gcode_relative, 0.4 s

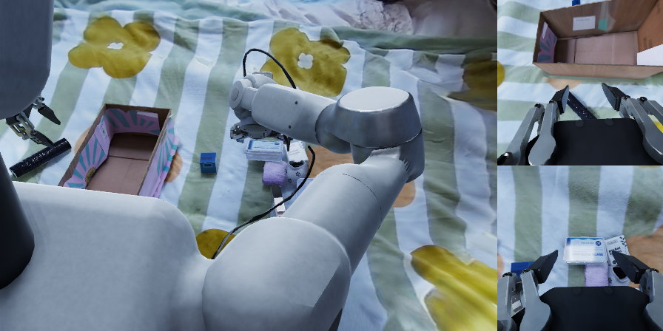R 699 -142 72, 44 -4 -90, 5 -100 7, 100. L 590 326 143, 15 -46 -88, -99 -15 -9, 61. Camera -184 -224 1006, 65 9 -75, 14 -99 1

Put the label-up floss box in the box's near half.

T1 G91 G1 X2.8 Y-1.0 Z-23.1 A-0.1 B-0.1 C0.1 S100.4
T2 G91 G1 X0.0 Y0.0 Z0.0 A0.0 B0.0 C0.0 S62.1
